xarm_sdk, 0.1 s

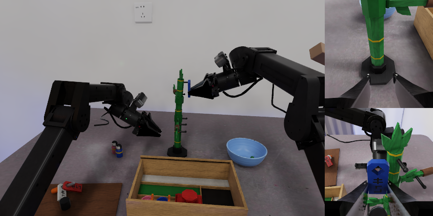R 491 -7 258, 4 93 -37, 100 -4 1, 24. L 515 108 88, 2 -86 -51, -100 -2 0, 28. Camera -195 -17 478, 92 14 -38, 15 -99 0
right.set_servo_cartesian([490.9, -7.4, 258.3, 177.9, -68.6, 89.6])
right.set_gripper_position(227)
left.set_servo_cartesian([514.5, 107.7, 87.8, 179.7, -59.3, -88.3])
left.set_gripper_position(268)

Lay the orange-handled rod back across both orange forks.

right.set_servo_cartesian([490.8, -7.2, 258.3, 177.9, -68.6, 89.7])
right.set_gripper_position(127)
left.set_servo_cartesian([499.4, 176.0, 84.9, 183.0, -55.0, -89.6])
left.set_gripper_position(250)
